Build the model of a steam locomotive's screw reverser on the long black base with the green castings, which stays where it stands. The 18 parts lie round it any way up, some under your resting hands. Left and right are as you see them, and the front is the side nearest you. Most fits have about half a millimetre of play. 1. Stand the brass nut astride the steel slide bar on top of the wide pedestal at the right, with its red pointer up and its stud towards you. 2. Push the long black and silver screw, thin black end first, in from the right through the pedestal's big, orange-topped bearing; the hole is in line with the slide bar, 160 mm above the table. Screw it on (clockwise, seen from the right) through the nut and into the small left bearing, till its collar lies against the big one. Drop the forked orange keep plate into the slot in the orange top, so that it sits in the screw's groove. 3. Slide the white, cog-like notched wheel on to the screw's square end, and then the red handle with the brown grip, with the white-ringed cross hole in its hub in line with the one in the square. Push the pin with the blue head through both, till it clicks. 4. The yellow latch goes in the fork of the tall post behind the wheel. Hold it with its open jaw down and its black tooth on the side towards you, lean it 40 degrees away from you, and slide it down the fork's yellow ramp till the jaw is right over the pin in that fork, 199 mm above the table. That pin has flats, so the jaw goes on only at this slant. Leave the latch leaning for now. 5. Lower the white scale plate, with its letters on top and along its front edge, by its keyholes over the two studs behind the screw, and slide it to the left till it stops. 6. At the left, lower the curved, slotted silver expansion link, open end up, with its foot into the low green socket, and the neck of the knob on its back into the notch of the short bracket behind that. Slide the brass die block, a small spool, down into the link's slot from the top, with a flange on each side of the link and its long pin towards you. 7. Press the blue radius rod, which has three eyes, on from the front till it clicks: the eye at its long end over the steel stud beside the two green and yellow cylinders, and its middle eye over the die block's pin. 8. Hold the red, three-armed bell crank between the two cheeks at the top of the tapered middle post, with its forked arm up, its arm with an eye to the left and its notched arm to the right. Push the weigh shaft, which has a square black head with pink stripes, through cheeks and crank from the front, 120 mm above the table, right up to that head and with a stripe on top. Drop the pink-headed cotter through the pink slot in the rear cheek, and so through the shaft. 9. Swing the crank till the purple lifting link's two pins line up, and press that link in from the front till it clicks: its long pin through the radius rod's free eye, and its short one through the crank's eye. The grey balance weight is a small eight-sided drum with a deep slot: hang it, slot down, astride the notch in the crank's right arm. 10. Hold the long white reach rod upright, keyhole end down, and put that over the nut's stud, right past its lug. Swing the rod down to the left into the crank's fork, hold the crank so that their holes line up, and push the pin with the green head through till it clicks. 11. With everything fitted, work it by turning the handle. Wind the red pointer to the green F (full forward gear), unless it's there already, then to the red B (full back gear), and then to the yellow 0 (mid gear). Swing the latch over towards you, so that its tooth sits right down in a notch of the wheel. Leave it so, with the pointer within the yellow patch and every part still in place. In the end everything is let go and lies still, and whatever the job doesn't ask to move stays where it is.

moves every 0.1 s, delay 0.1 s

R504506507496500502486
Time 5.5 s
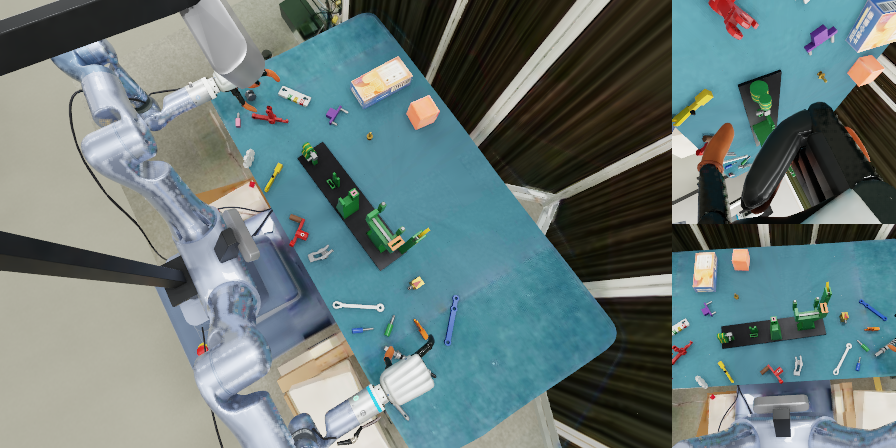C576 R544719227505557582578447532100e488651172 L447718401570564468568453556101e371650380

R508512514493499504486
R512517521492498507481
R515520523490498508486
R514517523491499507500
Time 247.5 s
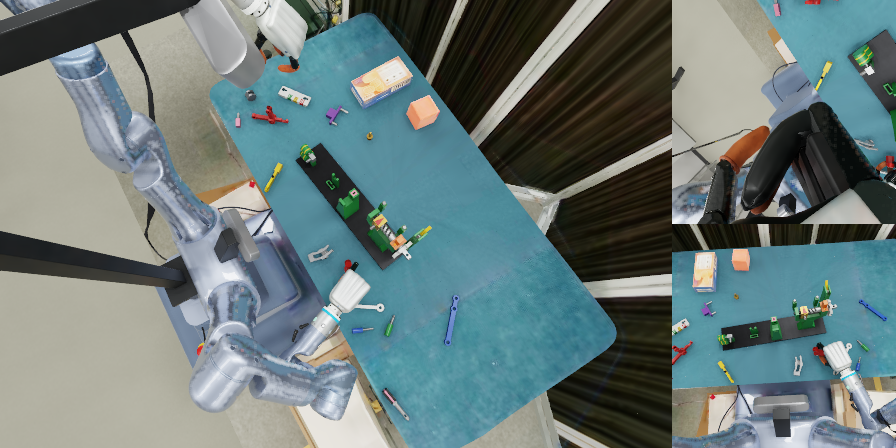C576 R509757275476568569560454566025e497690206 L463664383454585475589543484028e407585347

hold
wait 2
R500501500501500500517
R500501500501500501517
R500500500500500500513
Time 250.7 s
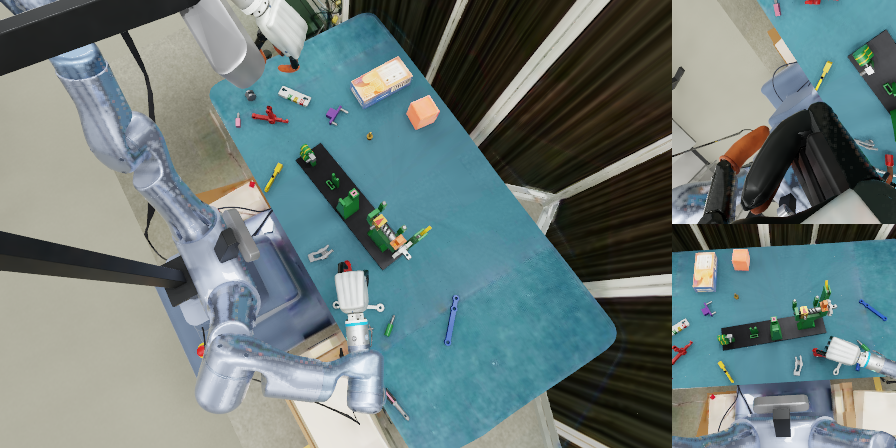C576 R508745272468588536470454584031e513672214 L463664383454585475589543484028e407585347

R499497501499484491500
R499498501499483491500
R498498501498483490500
R497498501498483491500e504492509
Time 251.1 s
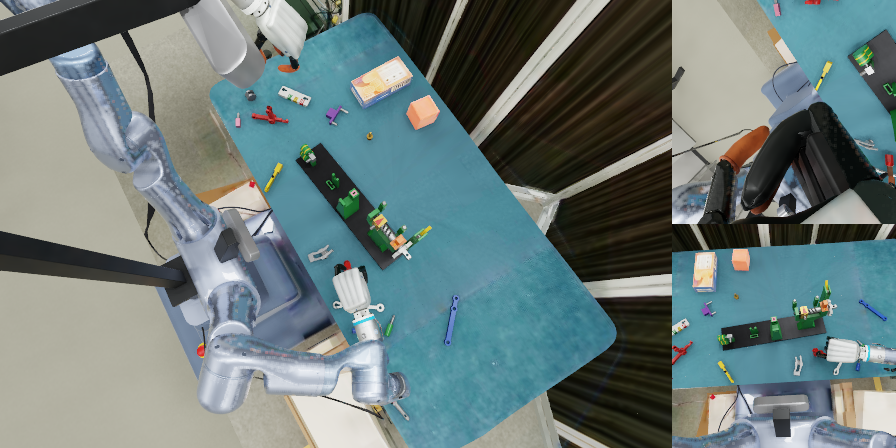C576 R508744272473593527445462575031e515669218 L463664383454585475589543484028e407585347

R499498501498483491500e504493509
R500499501498484490500
R499499501499483490500
R499499500498483491500
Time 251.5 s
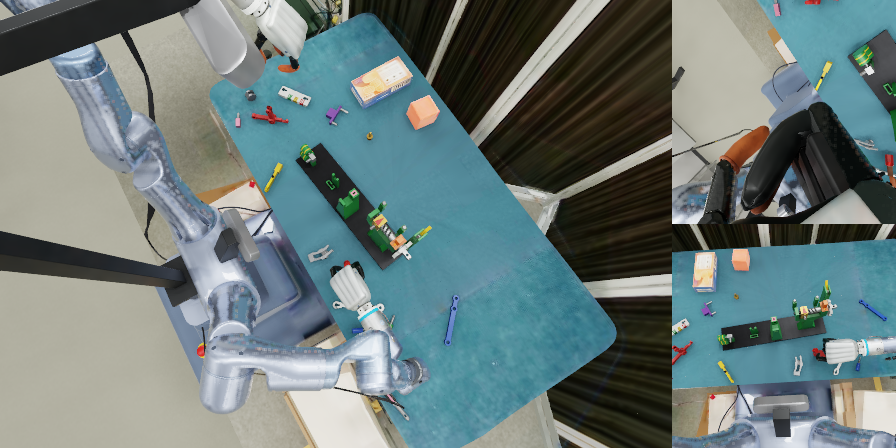C576 R508744273481596518424474560031e516666223 L463664383454585475589543484028e407585347

R498499501498483491500
R498499502499483490500
R498499501499483491500
R498499500498484491500
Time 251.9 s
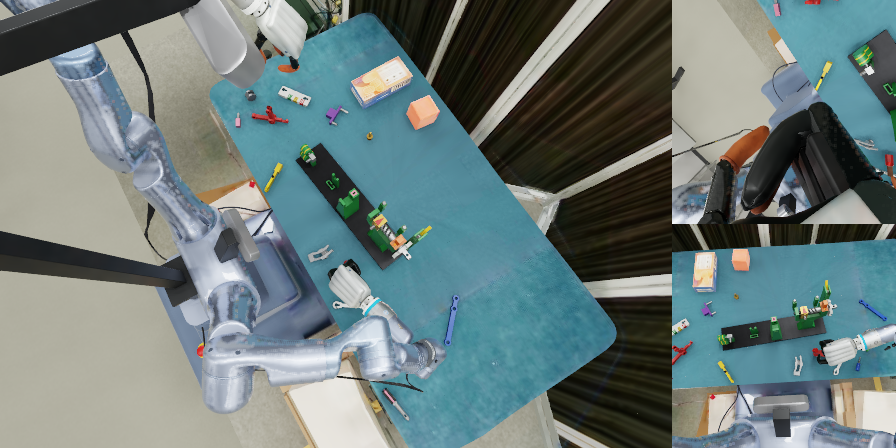C576 R507743273491599513409486540031e517663230 L463664383454585475589543484028e407585347

R498500501498483491500
R499501500497483491500
R498501501498483491500
R498501500498484491500
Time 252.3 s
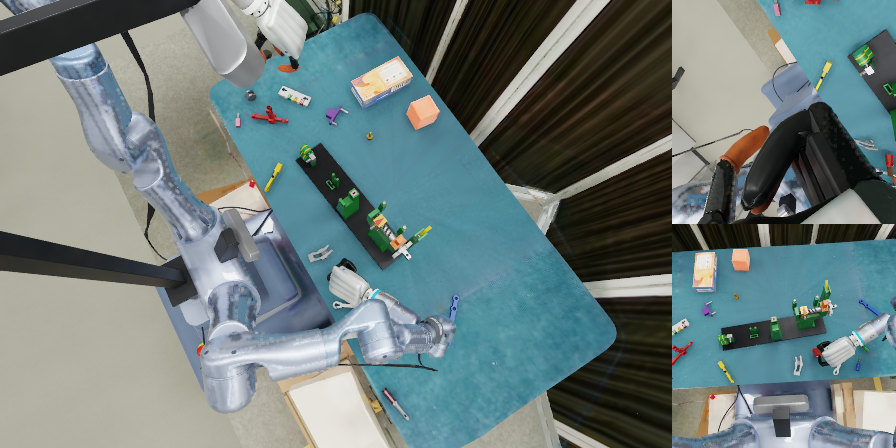C576 R507743273502600509401500517031e517659238 L463664383454585475589543484028e407585347

R498501500498484490500
R499501500497484490500
R500501500497484491500
R499501500498483491500e495484518
